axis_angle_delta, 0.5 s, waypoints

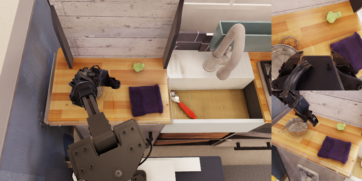R 299 46 220, 41 -33 -85, -32 -92 21, 48. Camera 0 -3 838, 40 -5 -91, -2 -100 5

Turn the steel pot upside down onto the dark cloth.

position: -3.9 9.5 -1.5; rotation: 0.06 -0.82 -0.58 20.3; gripper: 4.9
